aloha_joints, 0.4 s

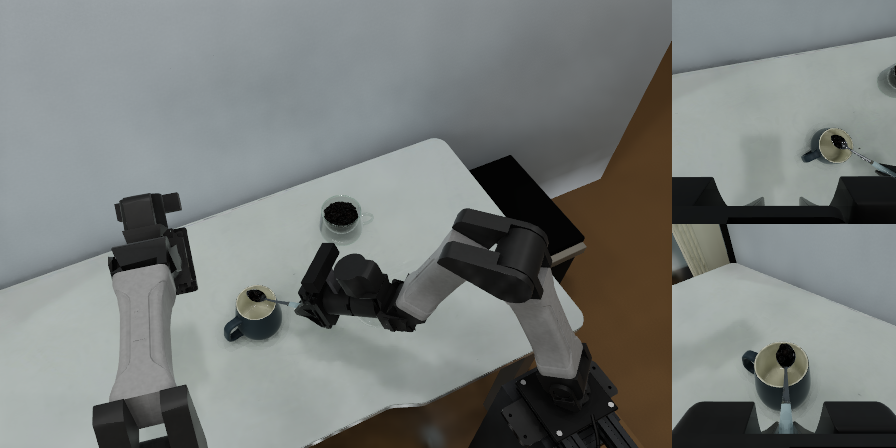R joints 38 120 48 46 -3 1, 376 2 113, 67 59 -44, 64 -76 -4, 12. L joints -13 102 91 -45 0 0, 414 204 286, 54 -13 -83, -23 -97 1, 34. Camera -173 213 1175, 53 -27 -80, -46 -89 0
[-0.235, 1.777, 1.582, -0.787, 0.003, -0.002, 0.46, 0.660, 2.099, 0.839, 0.801, -0.050, 0.020, 0.16]

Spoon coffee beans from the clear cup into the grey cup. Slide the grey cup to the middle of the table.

[-0.235, 1.777, 1.582, -0.787, 0.003, -0.002, 0.47, 0.673, 2.142, 0.837, 0.845, -0.042, -0.306, 0.00]
